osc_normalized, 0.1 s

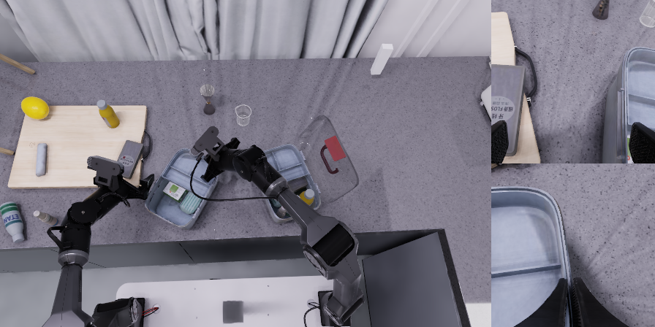R 395 55 92, 36 49 -79, 80 -61 -1, 3. L 344 248 120, 70 -35 -62, -35 -93 13, 86. Camera -1 0 1013, 38 -5 -92, -4 -100 4

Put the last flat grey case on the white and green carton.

[-0.004, 0.001, 0.000, 0.000, 0.000, 0.000, 1.00, 0.023, 0.085, -0.054, 0.068, -0.021, -0.007, -0.73]
